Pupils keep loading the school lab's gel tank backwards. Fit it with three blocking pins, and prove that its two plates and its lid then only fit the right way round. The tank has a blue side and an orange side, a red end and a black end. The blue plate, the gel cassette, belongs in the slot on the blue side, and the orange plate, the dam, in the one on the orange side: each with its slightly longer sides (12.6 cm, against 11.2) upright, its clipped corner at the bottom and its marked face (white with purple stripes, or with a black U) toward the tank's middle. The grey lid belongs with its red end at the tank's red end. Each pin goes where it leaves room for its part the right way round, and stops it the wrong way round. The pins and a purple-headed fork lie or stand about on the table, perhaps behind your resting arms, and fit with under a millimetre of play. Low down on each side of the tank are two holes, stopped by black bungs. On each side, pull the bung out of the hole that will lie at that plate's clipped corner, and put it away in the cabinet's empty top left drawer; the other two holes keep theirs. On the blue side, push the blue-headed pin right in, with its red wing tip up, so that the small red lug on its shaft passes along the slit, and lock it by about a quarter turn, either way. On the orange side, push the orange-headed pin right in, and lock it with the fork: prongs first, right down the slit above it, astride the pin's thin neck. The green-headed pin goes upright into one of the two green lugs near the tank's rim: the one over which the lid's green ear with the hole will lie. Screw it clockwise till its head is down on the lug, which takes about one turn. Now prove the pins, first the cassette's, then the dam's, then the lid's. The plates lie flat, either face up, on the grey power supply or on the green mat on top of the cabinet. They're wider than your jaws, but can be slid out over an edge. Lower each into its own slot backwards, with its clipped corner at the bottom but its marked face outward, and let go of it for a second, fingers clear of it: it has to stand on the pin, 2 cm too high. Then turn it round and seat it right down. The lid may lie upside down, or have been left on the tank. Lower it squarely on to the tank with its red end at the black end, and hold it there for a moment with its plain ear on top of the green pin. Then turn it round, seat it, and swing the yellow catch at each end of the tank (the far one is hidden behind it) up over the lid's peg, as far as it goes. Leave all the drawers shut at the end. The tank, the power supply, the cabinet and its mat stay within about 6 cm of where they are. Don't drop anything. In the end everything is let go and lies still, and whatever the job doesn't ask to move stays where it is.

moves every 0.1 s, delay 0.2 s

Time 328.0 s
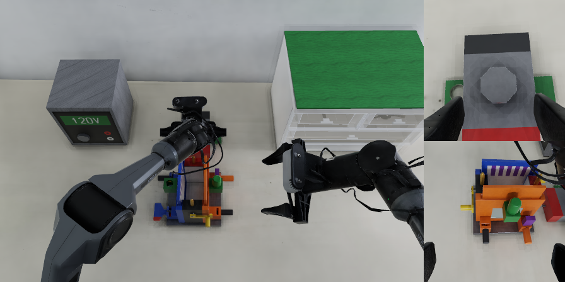C560 R526663318427568513510492599099 L488701373497581559600501503061

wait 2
L500504505
L499509509
L499509508
L499512508500500499500
L499512508
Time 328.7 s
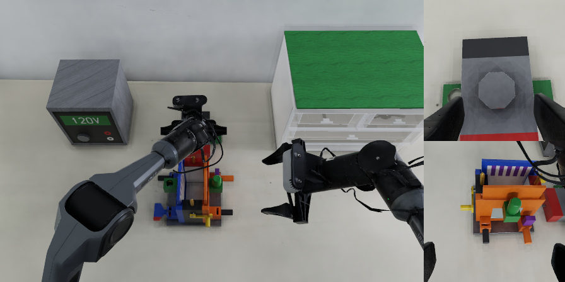C560 R526663318427568513510492599099 L488702375498581559600500503061

L500512509
L500509506
L500508505
L501508505
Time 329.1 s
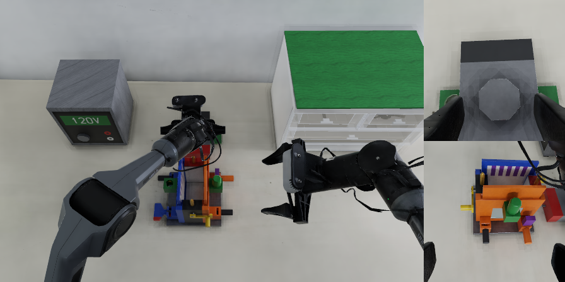C560 R526663318427568513510492599099 L488705377499581559600499503061

L501508506
L500510506
L500509505
L500507503
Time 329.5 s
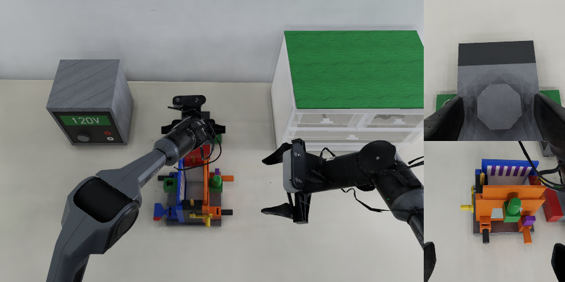C560 R526663318427568513510492599099 L488707379499581559600499503061

L500504502
L500503501
L500502501
L500502500
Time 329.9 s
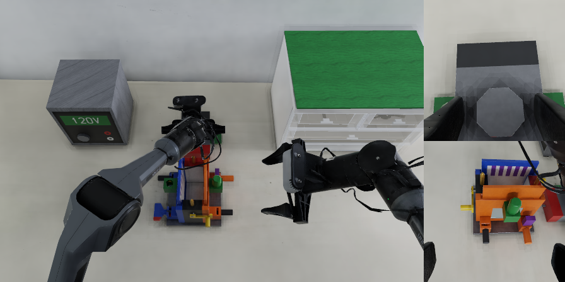C560 R526663318427568513510492599099 L488709380499581559600499503061

L500503500
L500502500
hold
L500501500501500500460
L500500500501500500460
L500500500500500500460
L499501499500500501465
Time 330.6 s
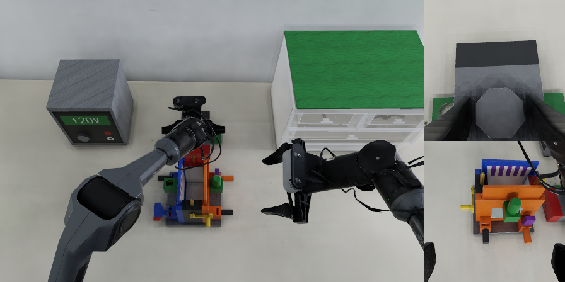C560 R526663318427568513510492599099 L488709380499580559600499503036

L499501499500500501465
L499501499500500501465
hold
hold
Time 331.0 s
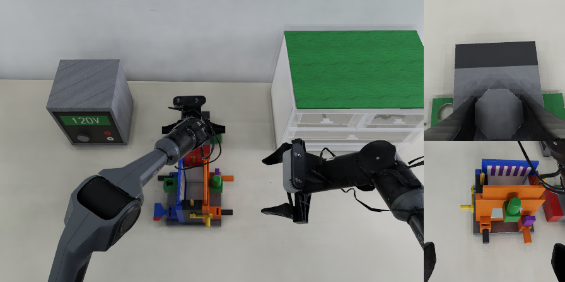C560 R526663318427568513510492599099 L488709380499580559600499503036

hold
hold
R499504503495504505500 L499489499
R497507506491509509500 L499477499
